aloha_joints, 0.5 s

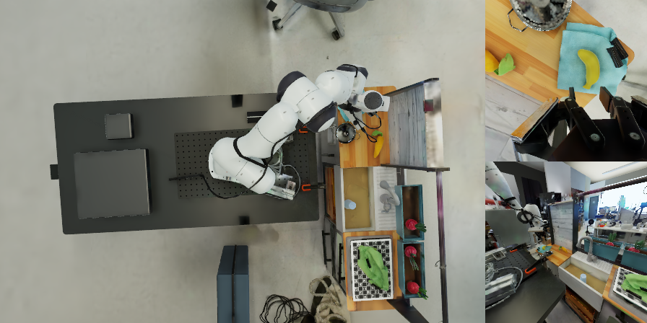R joints 52 51 -21 -111 57 164 -52, 556 265 117, 16 8 -98, -60 80 -4, 39. Camera 12 62 2009, -1 -3 -100, 100 -1 -1
[0.902, 0.892, -0.374, -1.931, 0.987, 2.861, -0.906, 0.46]

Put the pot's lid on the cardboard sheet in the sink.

[0.946, 0.875, -0.417, -1.970, 0.929, 2.818, -0.815, 0.46]
